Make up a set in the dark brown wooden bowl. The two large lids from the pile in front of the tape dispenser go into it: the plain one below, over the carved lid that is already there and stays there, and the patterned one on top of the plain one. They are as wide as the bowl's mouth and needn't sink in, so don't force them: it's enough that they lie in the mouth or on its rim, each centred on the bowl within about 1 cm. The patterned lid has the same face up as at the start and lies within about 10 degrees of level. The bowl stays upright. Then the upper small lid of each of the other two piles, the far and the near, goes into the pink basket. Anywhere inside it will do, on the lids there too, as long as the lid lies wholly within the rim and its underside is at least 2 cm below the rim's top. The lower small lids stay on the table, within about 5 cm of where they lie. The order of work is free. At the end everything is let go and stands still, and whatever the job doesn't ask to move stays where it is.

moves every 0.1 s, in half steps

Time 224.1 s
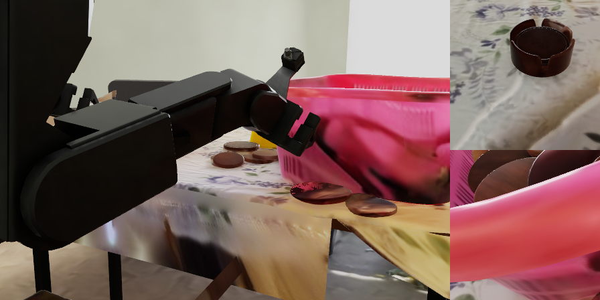C512 R527534455547540579574531440099e463531352 L426535512545540580587500451100e357530413

R479494500496498501500
R456490498491494501500
R434476510489488503500e500500494
R420476518486486506500e504500501
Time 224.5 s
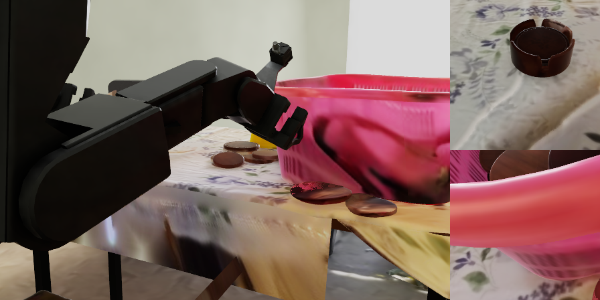C512 R519533455543549576575528440099e463531353 L426535512545540580587500451100e357530413

R430472521487486500500
R441474525485488499500
R436480536482484503500e524502537
R438472547489484503500e533502542
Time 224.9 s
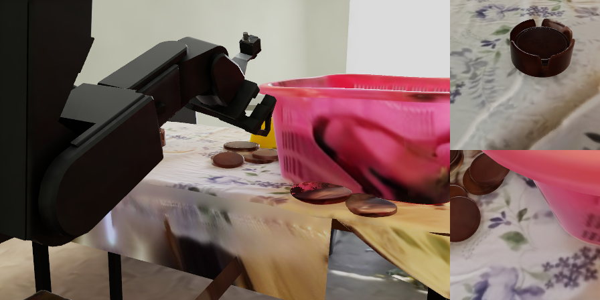C512 R506531460534561571580521443099e465531357 L426535512545540580587500451100e357530413

R450474551486484498500
R456488551479484500500
R461492548485486501500e537496556
R459506560485486501500e541492562
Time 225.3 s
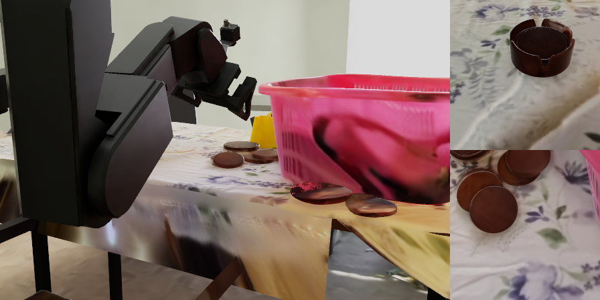C512 R498528468528570566584515449099e471531368 L426535512545540580587500451100e357530413

R464520564475482498500
R482520555478486497500
R492526556482488498500
R495540561477486499500e549478564
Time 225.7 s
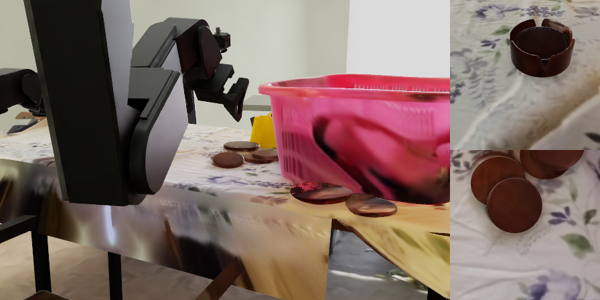C512 R495532478523579557589508455099e478528379 L426535512545540580587500451100e357530413

R495540568477486501500e553472570
R512538552480486496500
R526546531482492496500
R531548521484494497500
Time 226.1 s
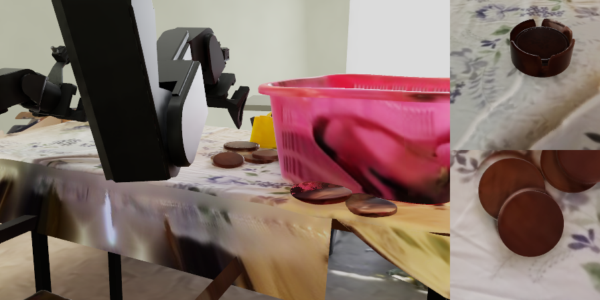C512 R496538488519585550592502461099e485524390 L426535512545540580587500451100e357530413

R523536520487494500500e539480521
R522526516492498499500e538482519
R519522512495498496500
R508524507
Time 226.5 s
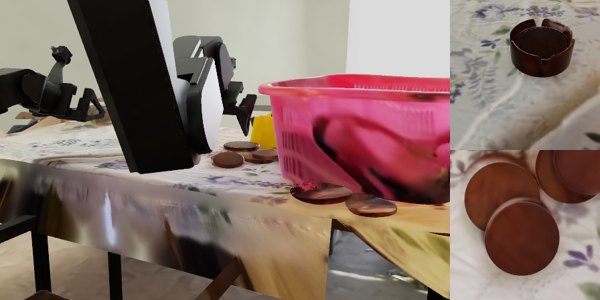C512 R499542491518586547593501463099e490521393 L426535512545540580587500451100e357530413

R504522506
R506518508
R507516511e518490508
R505516510e520490509
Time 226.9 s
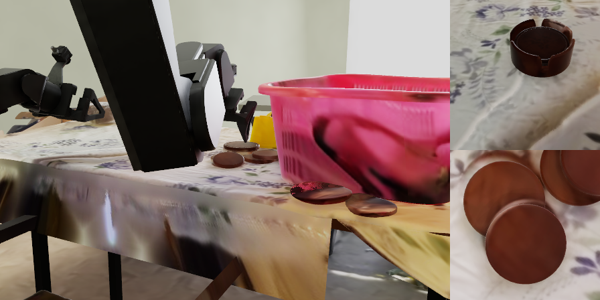C512 R499545493517587547593501463099e491521393 L426535512545540580587500451100e357530413

R510512503
R508510501
R506506500
R504506499
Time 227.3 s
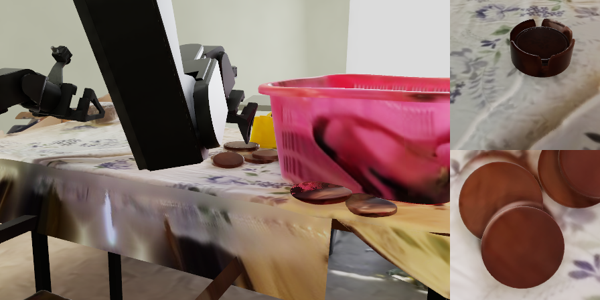C512 R500546493518587547593501463099e492520394 L426535512545540580587500451100e357530413

R504504499
R506504500
R504504501
R506504502
R506504500
R506504500
R506504500
R504504499
R504504499
R504502501
R504502501
R504502501
R504504501
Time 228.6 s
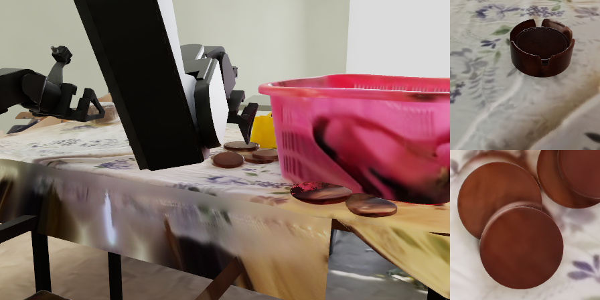C512 R500546493518587546593500463099e493520394 L426535512545540580587500451100e357530413

R502504501
hold
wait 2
R504508508
R506514514
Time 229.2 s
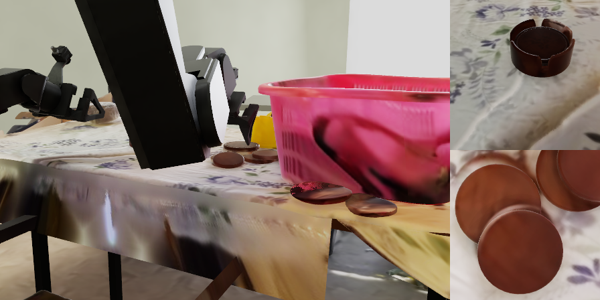C512 R501547494518587546593500463099e493520395 L426535512545540580587500451100e357530413

R505522518
R500524521
R494528519
R489526520
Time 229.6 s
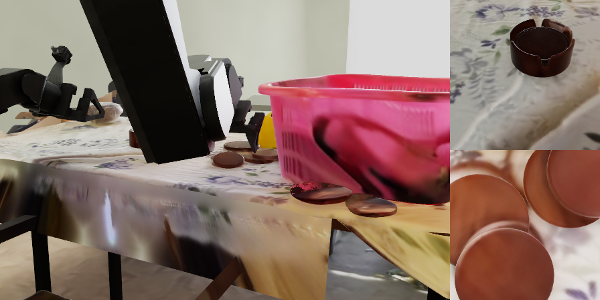C512 R504552497520587546593498463099e494518397 L426535512545540580587500451100e357530413

R485522520e502490520
R486518518e505490518
R494512513
R498512508
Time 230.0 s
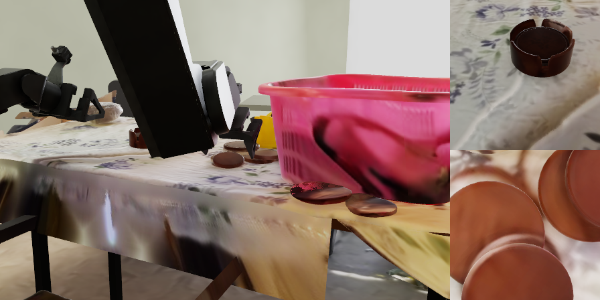C512 R503556500519587546593499463099e495517399 L426535512545540580587500451100e357530413

R494514506
R494512506
R494512506
R492514506
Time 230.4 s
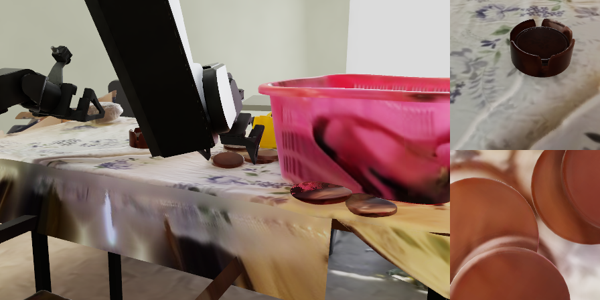C512 R504559500519587546593499463099e495516400 L426535512545540580587500451100e357530413

R490510505
R488504505e504496506
R487498506e504496506
R496496505
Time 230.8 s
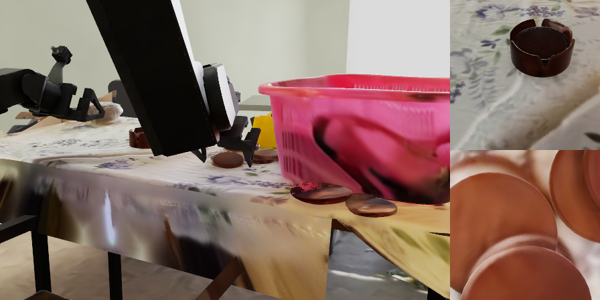C512 R502560500517587546593500464099e495516400 L426535512545540580587500451100e357530413

R504498501
R504500499
R504500499
R504500499
hold
R502500501500500500460
R502500501500500500460
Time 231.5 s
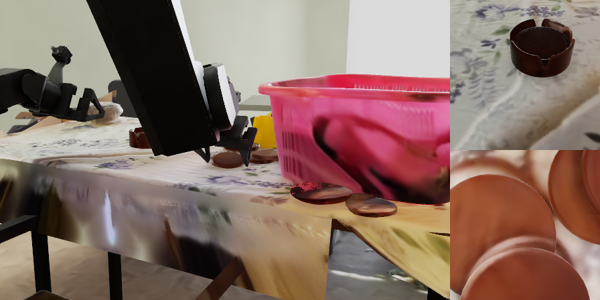C512 R502560500518587546593500464074e495516400 L426535512545540580587500451100e357530413

R502498501501500498460
R500498500501500498460
R502498501500500500460
R502498501500500500460
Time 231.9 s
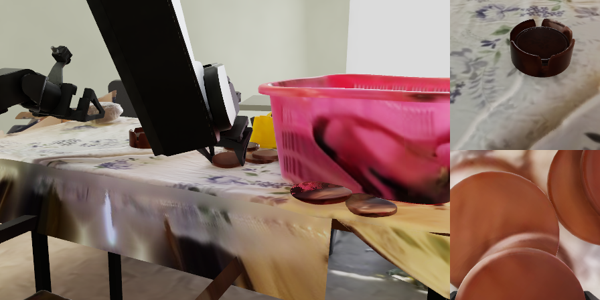C512 R502560500518587546593500464064e495516400 L426535512545540580587500451100e357530413

R501476498
R497452495
R496412499503498499490
R488386505503496499490
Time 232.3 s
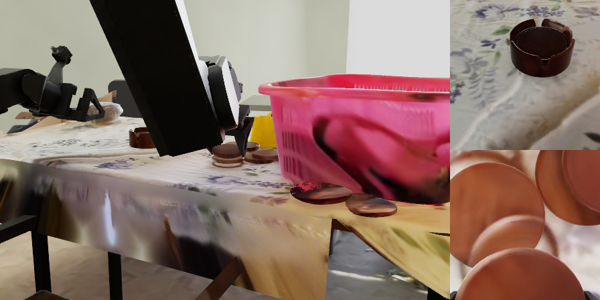C512 R502552497517590541593499463064e497515400 L426535512545540580587500451100e357530413

R491364514505496497490
R494354519506496500490
R508358515504496499490
R522366509503498499490
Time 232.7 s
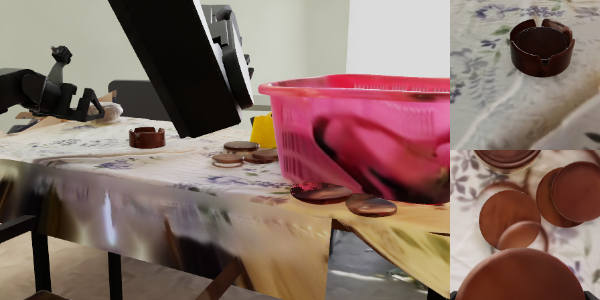C512 R502527498515591538594499465064e505507405 L426535512545540580587500451100e357530413

R547378503502498501490e627388524
R564388498501498503490e665346511
R604414483497498478490
R568448484498496493490
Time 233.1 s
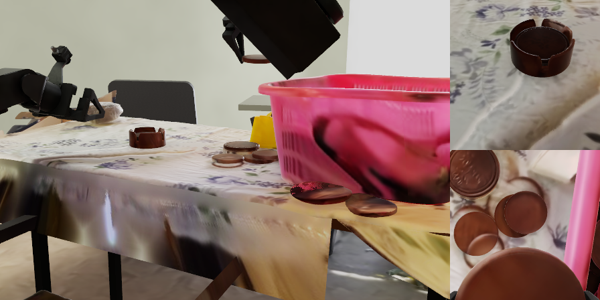C512 R517508497515592537593500464064e527486407 L426535512545540580587500451100e357530413

R537478485495494503490
R528482490e535458488
R552480489499500497490e540452481
R558496483
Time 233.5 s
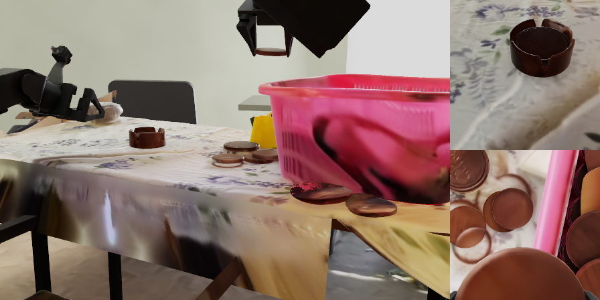C512 R525505495512593536595500467064e534478403 L426535512545540580587500451100e357530413

R575508476494500500490
R552508483495502503490e528466480
R550510489497502501490e527464481
R555520486495496496490
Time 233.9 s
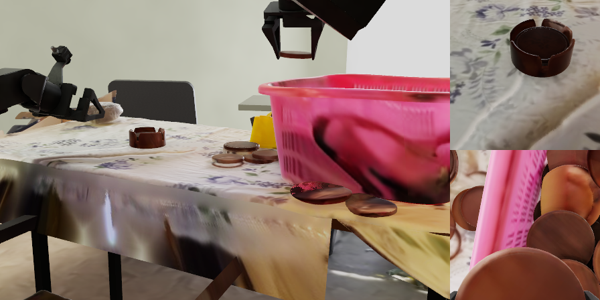C512 R536506492511593534595500469064e539473398 L426535512545540580587500451100e357530413

R564538477494502500490
R546532481493504502490
R535542484495502503490e513484487
R532556487497498503490e509486490
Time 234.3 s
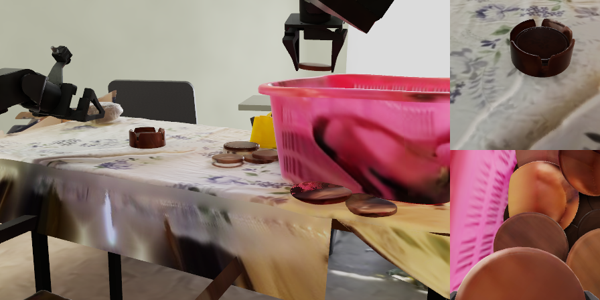C512 R544513489510594532595501469064e542471395 L426535512545540580587500451100e357530413

R552562475490500499490
R539540483493504502490
R525544489
R512548495
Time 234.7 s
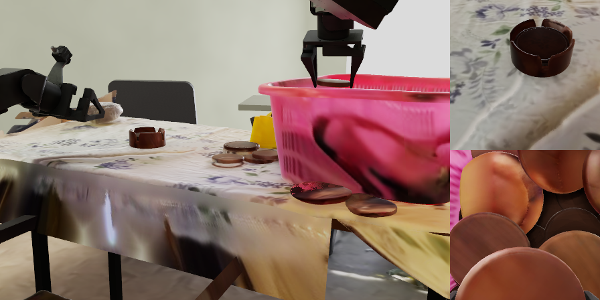C512 R553520487512594531595499468064e542470394 L426535512545540580587500451100e357530413

R509556490494500504490
R501554490492500504490
R496540494
R485534501
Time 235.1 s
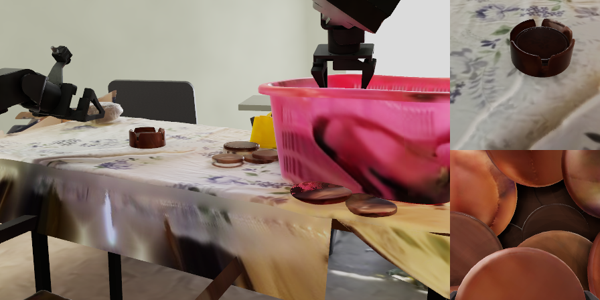C512 R557526485512595529594498467064e542471394 L426535512545540580587500451100e357530413

R480534504e495506509
R478536503497496503490e492506510
R480530504497496503490
R481522506
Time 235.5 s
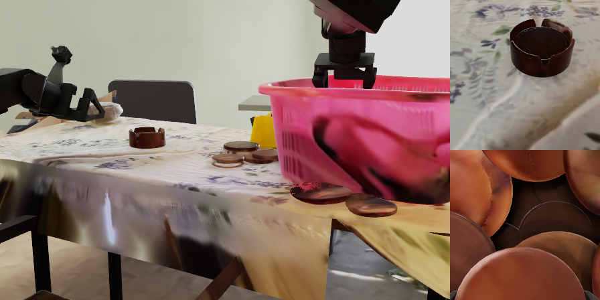C512 R558530485512595528594498467064e542471394 L426535512545540580587500451100e357530413

R479524508
R474528508
R473528506
R473522504
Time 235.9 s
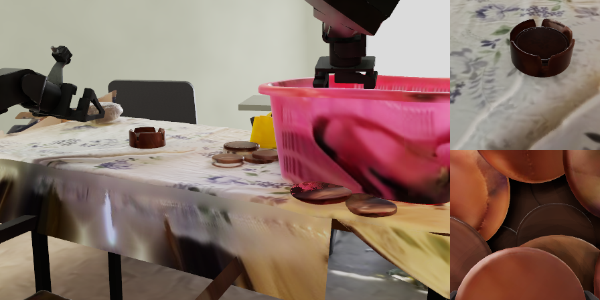C512 R558531485512595528594498467064e542472394 L426535512545540580587500451100e357530413

R475518507
R475516507
R475516507
R475514507
R475514507
R474514508
R474514508
R475516507
R475514507
R475514507
R475514507
R475514507
R475514507
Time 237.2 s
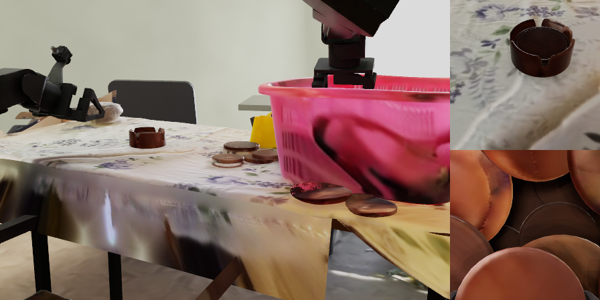C512 R557532485511595528594499467064e541472394 L426535512545540580587500451100e357530413

R479512506
R488506505
R495502503
R496502501
R496502501
R496502501
R496502501
R496502501
R496502501
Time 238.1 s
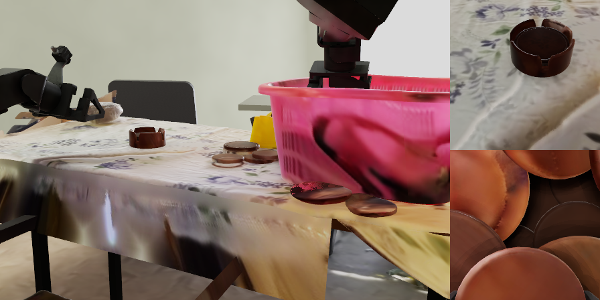C512 R555533485510596528595499468064e541473395 L426535512545540580587500451100e357530413

R495500503
R497500501
hold
hold
hold
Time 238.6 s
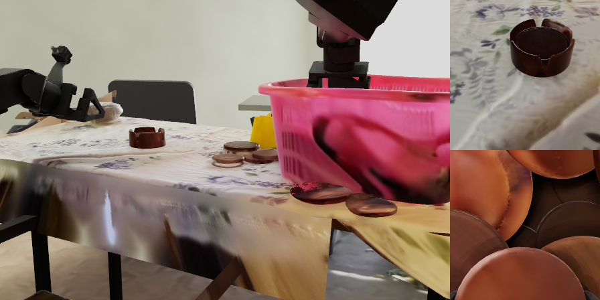C512 R555533485510596528595500468064e541473395 L426535512545540580587500451100e357530413

R500498500500500500524
R500498500500500500524
R502500501501500498521
hold
